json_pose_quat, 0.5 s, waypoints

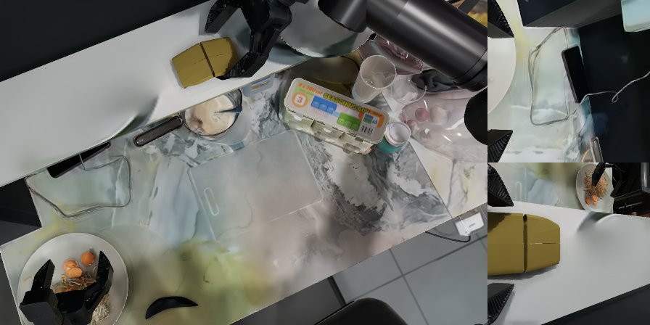R 565 -85 340, 3 64 -77, 100 -5 0, 90. L 376 341 109, 79 -19 -58, -25 -97 -2, 103. Camera 215 20 1021, 21 -10 -97, -41 -91 0
{"right": {"position": [0.565, -0.085, 0.340], "rotation": [0.233, -0.680, -0.650, -0.245], "gripper": 0.090}, "left": {"position": [0.376, 0.341, 0.109], "rotation": [0.048, 0.881, -0.120, 0.454], "gripper": 0.103}}

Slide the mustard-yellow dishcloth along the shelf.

{"right": {"position": [0.563, -0.081, 0.337], "rotation": [0.269, -0.663, -0.640, -0.279]}}
